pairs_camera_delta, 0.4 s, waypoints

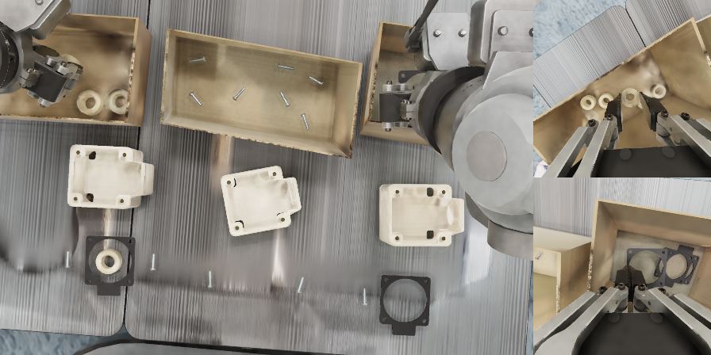R 137 -81 638, -4 -19 98, 100 -2 4, 2. L -202 -111 633, 9 -13 99, 86 51 -1, 25. Camera 688, 0 -2 -100

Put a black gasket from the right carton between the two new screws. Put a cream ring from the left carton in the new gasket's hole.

R: position x=-22 y=-15 z=-61 rotation rx=+0.3 ry=+0.1 rz=-0.1 grip=-2 | L: rotation rx=-0.1 ry=+0.0 rz=+0.0 grip=-10
